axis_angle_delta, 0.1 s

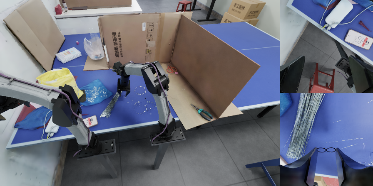R 340 22 69, 22 15 -96, -8 -98 -17, 36. L 97 476 330, 45 31 -84, 57 -82 1, 87. Camera -306 14 793, 66 -12 -75, -18 -98 0

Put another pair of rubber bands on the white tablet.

right position: -0.9 4.6 0.8; rotation: 0.05 -0.35 0.94 12.8; gripper: 3.2
left position: 0.0 0.0 0.0
